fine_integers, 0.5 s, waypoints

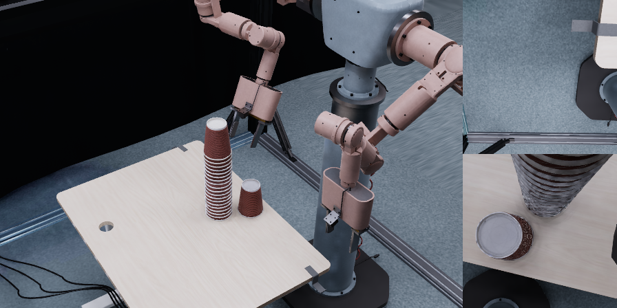R 408 -65 268, 44 13 -89, 27 -96 -1, 82. L 424 432 255, 0 2 -100, 4 -100 -2, 82. Camera 1288 1254 1414, -43 -67 -61, -84 54 0
40810,-6539,26822,-29543,-4053,-7227,8200,42383,43206,25479,-31161,-572,44,8200

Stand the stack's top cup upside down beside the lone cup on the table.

46052,-7479,37335,-29504,-3945,-7376,8200,42392,43201,25478,-31163,-569,40,8200
